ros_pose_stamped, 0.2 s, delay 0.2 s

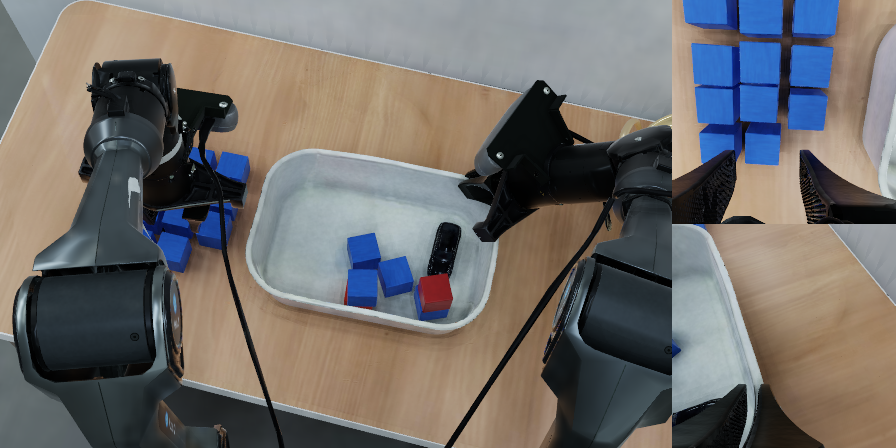R 379 -51 68, 15 66 -73, 94 -33 -11, 10. L 251 248 85, -3 0 -100, 9 -100 0, 43. Camera -115 -28 959, 41 11 -90, 26 -97 0
right_pose: {position: {x: 0.3794, y: -0.0505, z: 0.0683}, orientation: {x: -0.771, y: -0.520, z: -0.268, w: 0.250}}
right_gripper: {position: 0.0098}
left_pose: {position: {x: 0.2509, y: 0.2475, z: 0.0853}, orientation: {x: 0.999, y: 0.045, z: -0.015, w: 0.000}}
left_gripper: {position: 0.0434}

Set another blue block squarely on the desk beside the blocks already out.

right_pose: {position: {x: 0.3793, y: -0.0506, z: 0.0683}, orientation: {x: -0.771, y: -0.520, z: -0.268, w: 0.250}}
right_gripper: {position: 0.0052}
left_pose: {position: {x: 0.2648, y: 0.1781, z: 0.0938}, orientation: {x: 0.993, y: 0.118, z: -0.012, w: -0.001}}
left_gripper: {position: 0.0436}
